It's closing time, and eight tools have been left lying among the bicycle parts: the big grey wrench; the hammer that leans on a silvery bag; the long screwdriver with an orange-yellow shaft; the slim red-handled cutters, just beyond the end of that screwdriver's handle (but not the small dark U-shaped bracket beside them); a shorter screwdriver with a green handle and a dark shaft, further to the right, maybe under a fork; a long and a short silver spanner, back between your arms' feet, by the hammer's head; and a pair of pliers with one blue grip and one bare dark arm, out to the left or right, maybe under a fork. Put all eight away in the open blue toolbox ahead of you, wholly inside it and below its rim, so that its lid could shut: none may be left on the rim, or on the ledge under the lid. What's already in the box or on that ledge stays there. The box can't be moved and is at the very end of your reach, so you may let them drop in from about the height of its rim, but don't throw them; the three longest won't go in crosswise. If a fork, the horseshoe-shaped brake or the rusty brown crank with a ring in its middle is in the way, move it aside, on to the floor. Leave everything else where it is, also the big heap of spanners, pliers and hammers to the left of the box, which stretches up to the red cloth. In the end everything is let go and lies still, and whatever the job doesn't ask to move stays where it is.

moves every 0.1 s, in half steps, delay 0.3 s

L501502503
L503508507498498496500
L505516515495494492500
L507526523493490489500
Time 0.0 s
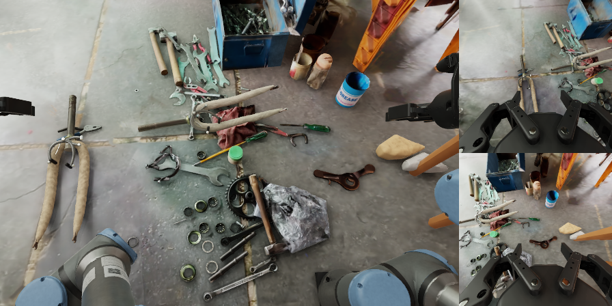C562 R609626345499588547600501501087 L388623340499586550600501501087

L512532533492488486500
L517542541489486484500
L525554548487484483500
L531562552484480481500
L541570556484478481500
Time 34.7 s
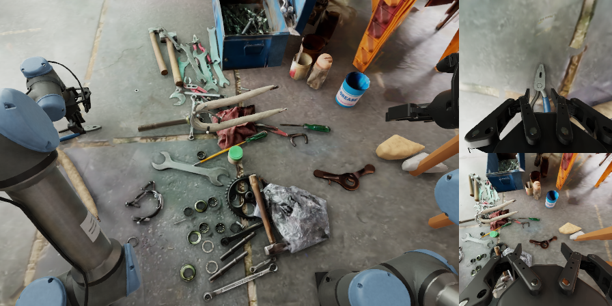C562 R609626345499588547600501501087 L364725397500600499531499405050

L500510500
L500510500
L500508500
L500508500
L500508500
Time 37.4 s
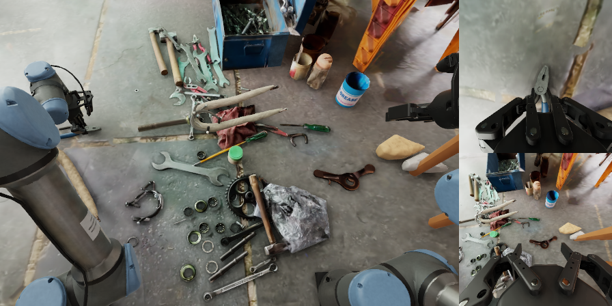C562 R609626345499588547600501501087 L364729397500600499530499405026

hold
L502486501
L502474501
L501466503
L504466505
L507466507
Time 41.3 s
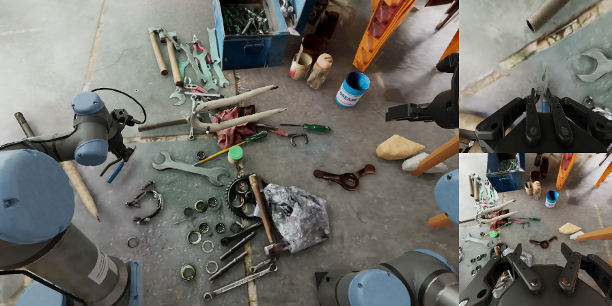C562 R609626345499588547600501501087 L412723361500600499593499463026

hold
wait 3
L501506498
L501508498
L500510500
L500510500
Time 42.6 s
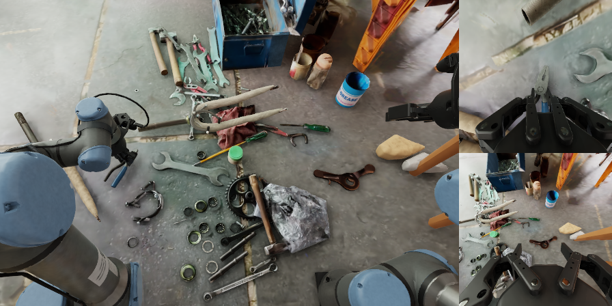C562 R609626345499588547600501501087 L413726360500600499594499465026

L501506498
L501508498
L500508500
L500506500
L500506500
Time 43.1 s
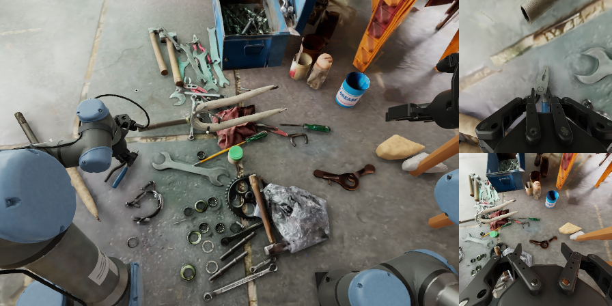C562 R609626345499588547600501501087 L414727359500600499594499465026

L500506500
L500506500
L500506500
L498504499
L498502499
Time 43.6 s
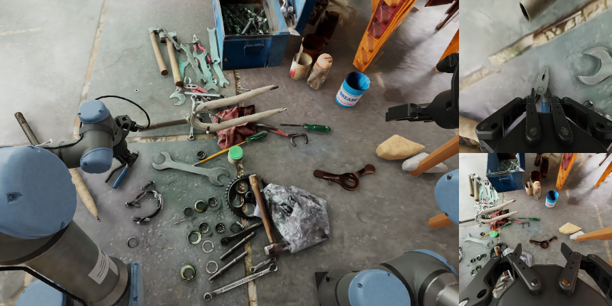C562 R609626345499588547600501501087 L414728360500600499594499465026

hold
hold
L500498500500500500522
L500498500500500500522
L500498500500500500522
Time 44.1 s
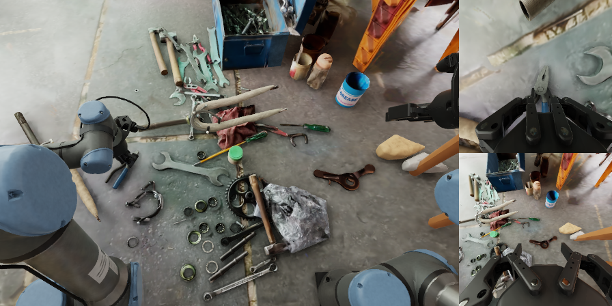C562 R609626345499588547600501501087 L413729359500600499594499465026

L500498500500500500514
L500486500
L500474500
L500470500
L500470500
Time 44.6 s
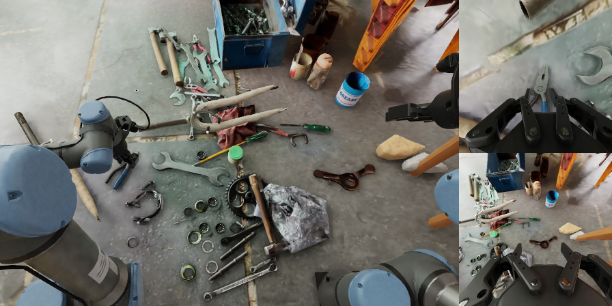C562 R609626345499588547600501501087 L413728359500600499594499465048

L500470500
L499466502
L500480500
L500490500
L500500500
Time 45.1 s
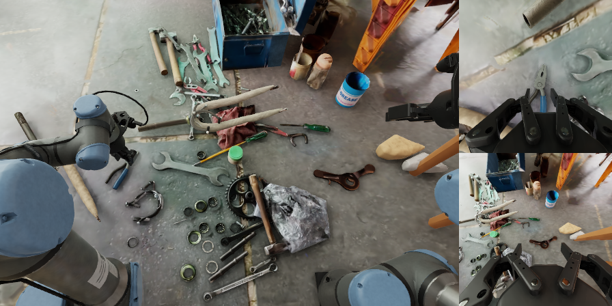C562 R609626345499588547600501501087 L413721359500600499594499465048

hold
L484490504
L438462514500496500500
L375420520500492500500
L319382511502490501500
L290358491502488501500
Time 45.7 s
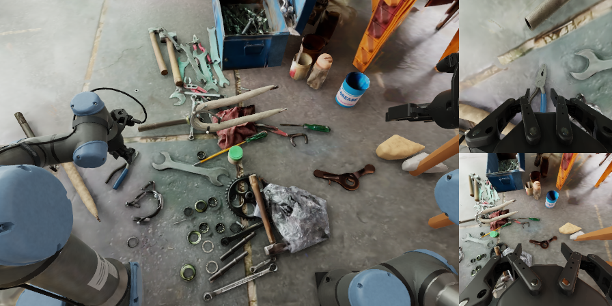C562 R609626345499588547600501501087 L410718360500600499594499465048

L288348464500488500500
L310354442500488500500
L352378435500490500500
L406420450500494500500
L458462477
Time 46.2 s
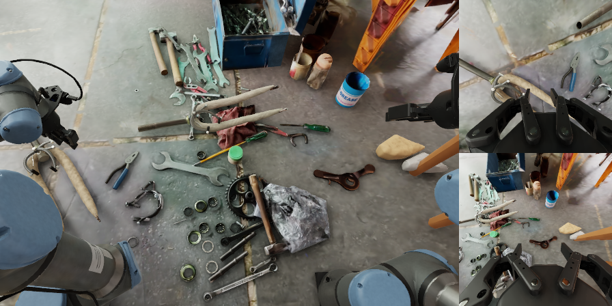C562 R609626345499588547600501501087 L367688357500600499597499474048

L490490494
hold
hold
hold
R493502515
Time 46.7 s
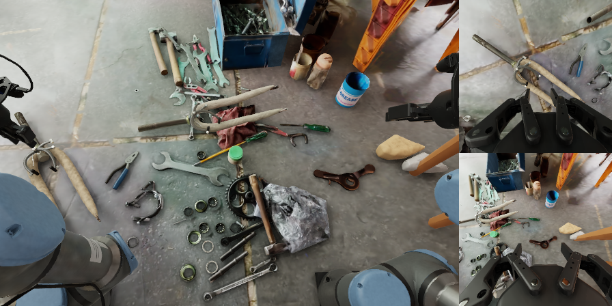C562 R609626345499588547600501501087 L355678350500600499597499477048

R479506553498498496500
R454516606495496492500
R430532652495494490500
R410554677494494487500
R403574682494494487500
R403584666494494487500
R417580632496494491500
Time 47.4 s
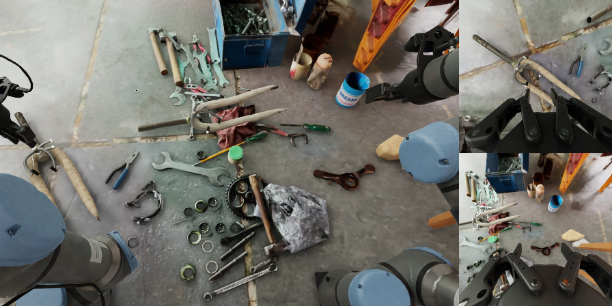C562 R598631369502590545600495504087 L355678350500600499597499477048

R443556585497496493500
R474526538
R494506510
hold
hold
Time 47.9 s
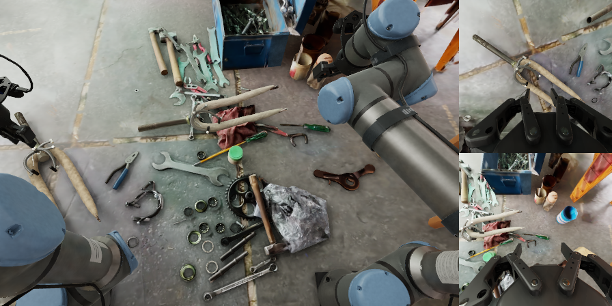C562 R582646395507591542599489508087 L355678350500600499597499477048

hold
R490504496
R468514483497500501500
R436528463495498501500
R405542437490496501500
R382556414487494502500
R366568390486494501500
R361578368485494498500
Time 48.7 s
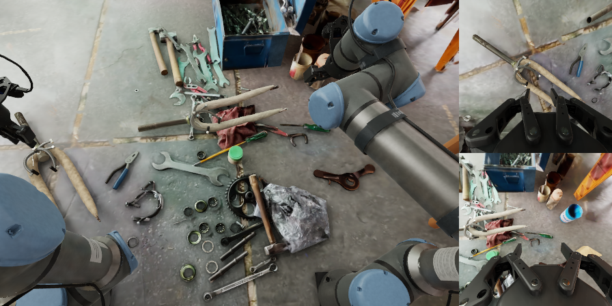C562 R572650390506592539599489510087 L355678350500600499597499477048

R362582345484496495500
R375586329486496492500
R392588317488494488500
R416590312491492485500
R440588311493494484500
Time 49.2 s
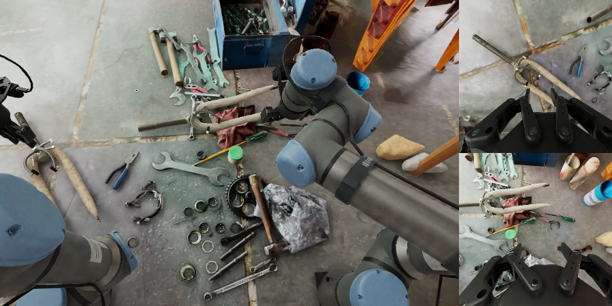C562 R542667359507596528598489515087 L355678350500600499597499477048

R464584318498494485500
R487578330503494483500
R506574349508492484500
R519568369509494485500
R526560392512492488500
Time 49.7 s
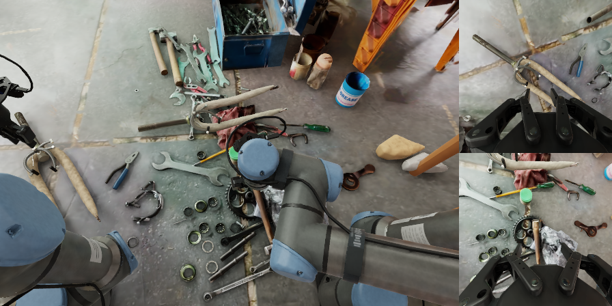C562 R529687318517595525595477520087 L355678350500600499597499477048

R531550411513494489500
R530542432512494491500
R529534449511496493500
R523526467508496495500
R515516479505496499500
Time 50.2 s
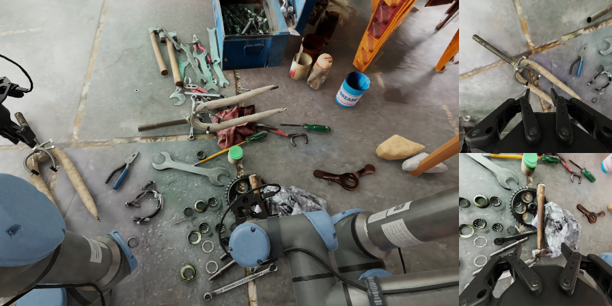C562 R534700294525590535591466523087 L355678350500600499597499477048

R507506493
hold
hold
hold
hold
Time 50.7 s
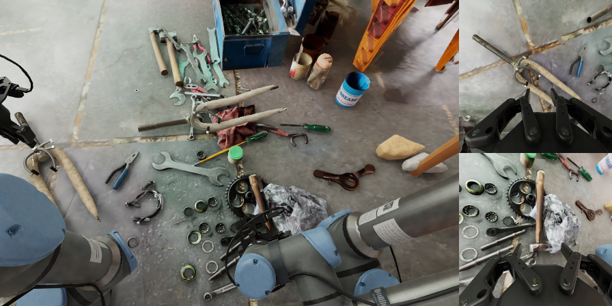C562 R537704289525589539590464523087 L355678350500600499597499477048

R503510502506500501460
R507522504510500504460
R510530506513500506460
R507522504509500505463
R507522504510500504478
R506524506510500504489
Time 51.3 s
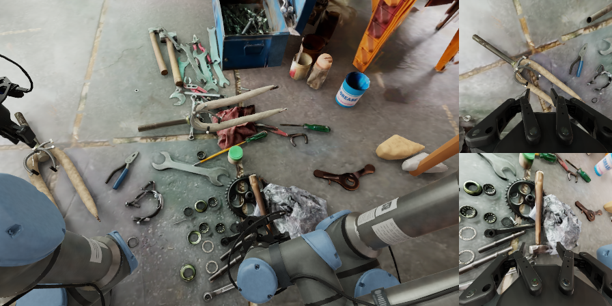C562 R539707290524587543591464522056 L355678350500600499597499477048

R509530508514500504500
R506522506510500504500
R506522506508500502500
R506522509505500503500
R508526510505500503500
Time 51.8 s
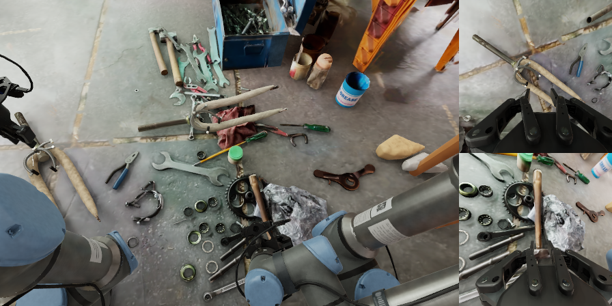C562 R540712291521584550592465519034 L355678350500600499597499477048

R506522509505500503500
R505520508
R505518508
R504516509
R504514509
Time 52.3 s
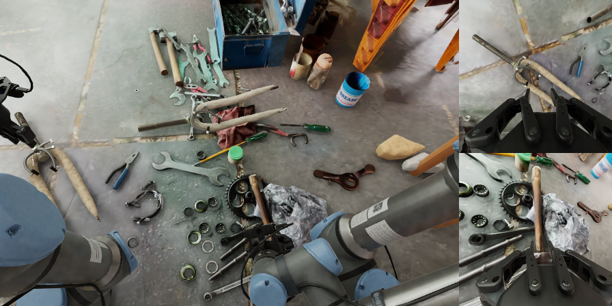C562 R542717293520582553593467517034 L355678350500600499597499477048

R504512509
R503512507
R501510505
R502510504
R501508505
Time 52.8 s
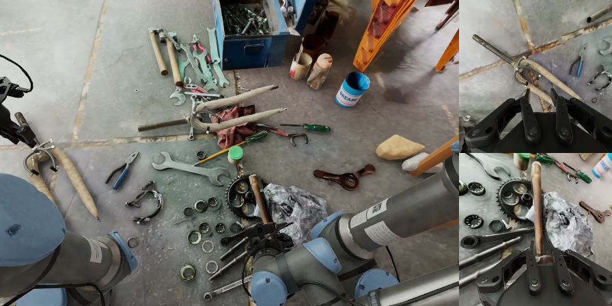C562 R542720295520582553593467517034 L355678350500600499597499477048

R503508507
R501506505
R502506504
R502506504
R502506504
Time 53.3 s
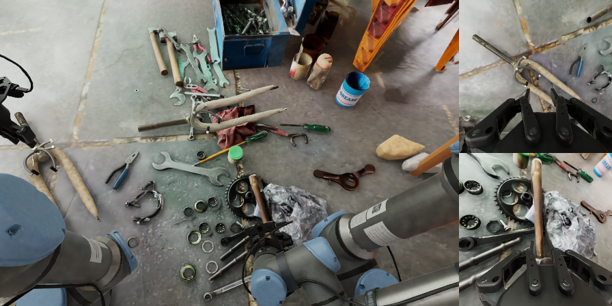C562 R543722296520582553593467517034 L355678350500600499597499477048

R502506504
R501506503
R501506503
R501504503
R502504504
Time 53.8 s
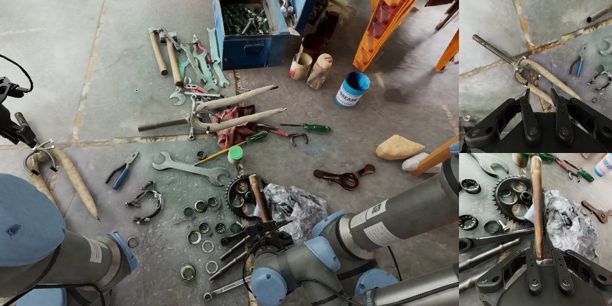C562 R543723297520582553593467517034 L355678350500600499597499477048

R502504504
R501506503
R501506503
R501506503
R502504504
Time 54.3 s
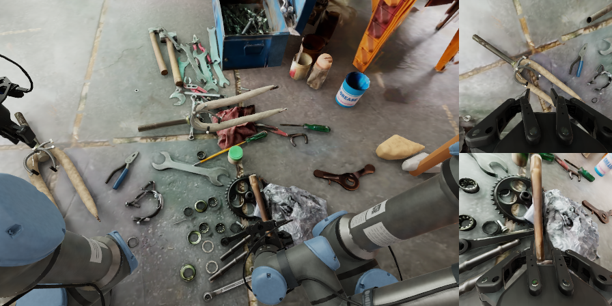C562 R543724297520582553593467517034 L355678350500600499597499477048

hold
hold
hold
hold
R500500500502500501466
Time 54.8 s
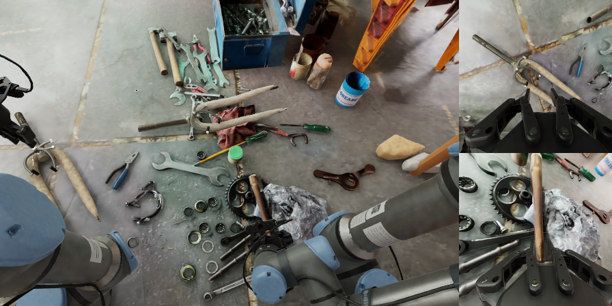C562 R544725298520582553593467517034 L355678350500600499597499477048

R500500500503500499466
R500500500503500499468
R498500499500500500480
R498500499499500502480
R498500499500500500480
hold
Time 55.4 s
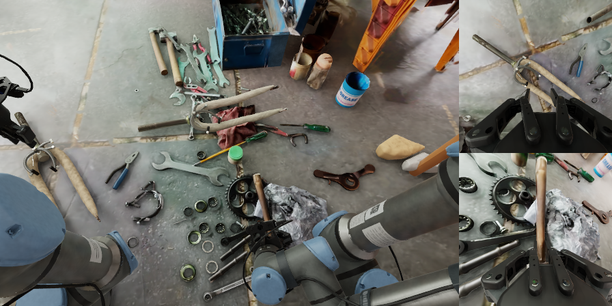C562 R544725298520582554593466517020 L355678350500600499597499477048

hold
hold
hold
R497490493
R496480488
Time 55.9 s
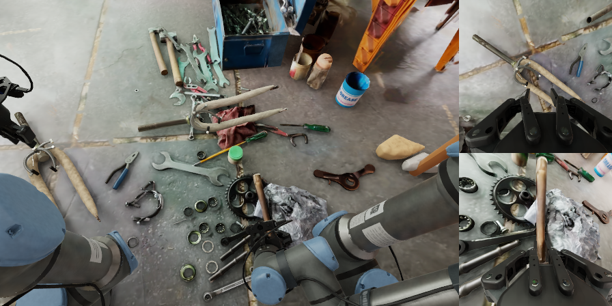C562 R543725298520582554593466517020 L355678350500600499597499477048

R493472481
R496480488
R492480490
R491478492
R488470488
R494480491
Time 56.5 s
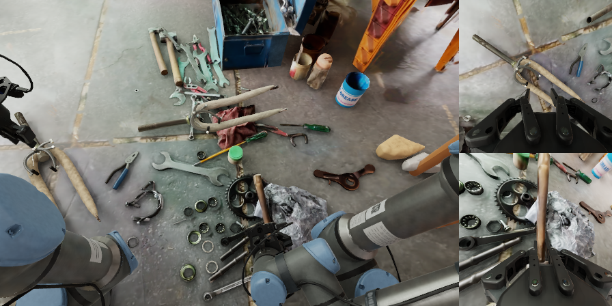C562 R543720296520581554593466517019 L355678350500600499597499477048

R491478495
R490476496
R484468495
R489480498
R489480498
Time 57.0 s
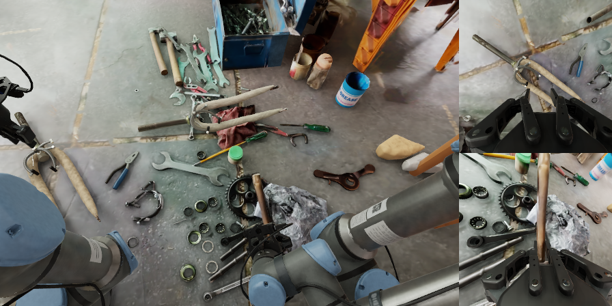C562 R541715294520582554593466517019 L355678350500600499597499477048

R491476499
R485468498
R491478499
R489480498
R489476498
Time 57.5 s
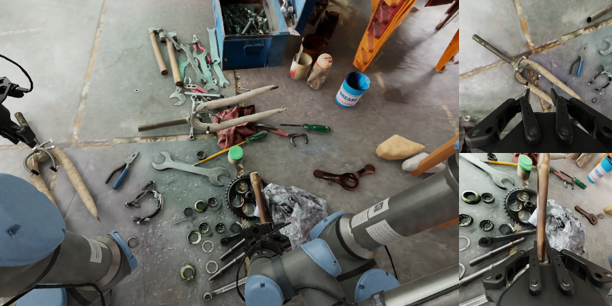C562 R538709293520582554593466517019 L355678350500600499597499477048

R485468498
R491478499
R496490500
hold
hold
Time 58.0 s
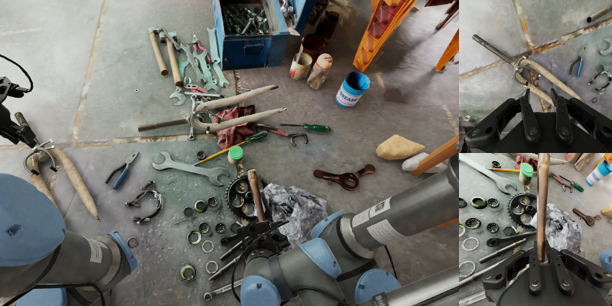C562 R536704293520582554593466517019 L355678350500600499597499477048

hold
R496498500
R482492498497500501490
R464482497493502503490
R441472497490502505490
R422464501490504505490
R399456508489504507490
R381450518488504509490
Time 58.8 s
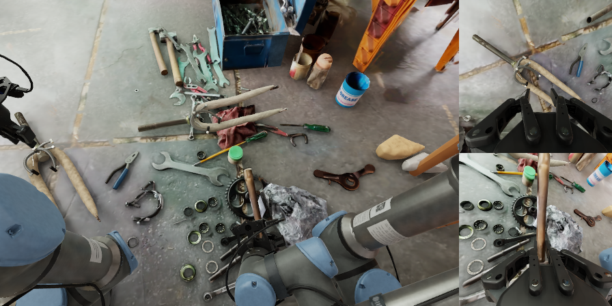C562 R530701292519584552593468517019 L355678350500600499597499477048

R364444534487502513490
R349442555486502515490
R335440582487502518490
R327440610489504519490
R326440642494502522490
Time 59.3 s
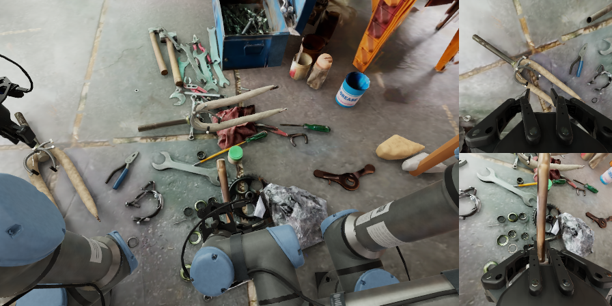C562 R503690297513589543596478518019 L355678350500600499597499477048

R333442677498502522490
R344446712501500524490
R362450744504502524490
R389456774510502522490
R421460798515502521490
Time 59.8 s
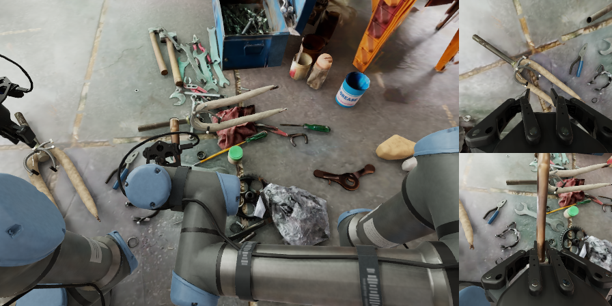C562 R464676331498592539598495517019 L355678350500600499597499477048

R462478700511500513490
R486480710513500513490
R508482739516502512490
R511480720516504512490
R537490715516502508490
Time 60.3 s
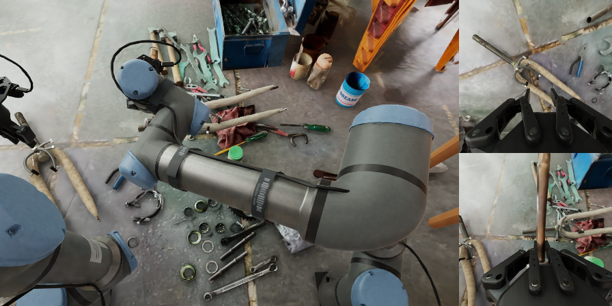C562 R448669382486588545598507517019 L355678350500600499597499477048

R568490734522502506490
R563486715522502506490
R587496699520504505490
R612496707522504502490
R607494690521506504490
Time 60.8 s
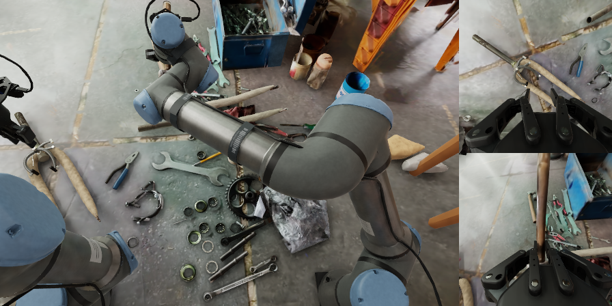C562 R458665440481578560598512516019 L355678350500600499597499477048

R622500668522506499490
R640500666523506497490
R707498718531508495490
R709504684529508494490
R699504650527508493490
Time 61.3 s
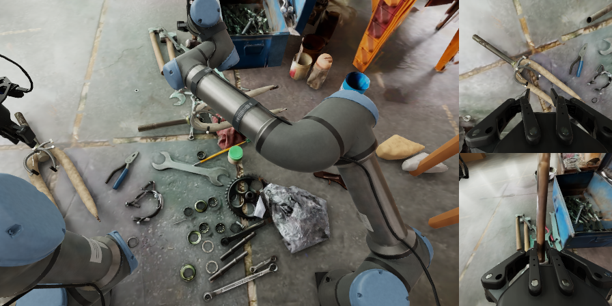C562 R482664479482567572598511514019 L355678350500600499597499477048

R686506621524508491490
R663504593519508493490
R634504568516506493490
R600502547510506495490
R560502528508502495490
